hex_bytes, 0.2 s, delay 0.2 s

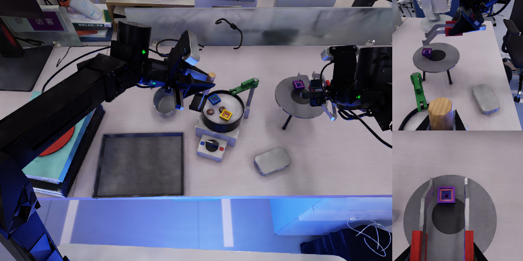R 310 523 428, -7 72 69, 99 0 11, 44. L 30 466 402, 94 32 9, 10 -2 -99, 15. Camera 722, 0 86 51, 100 0 0

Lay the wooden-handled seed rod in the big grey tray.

7777F97A28278327D586E5F68577E68355137E6FFF
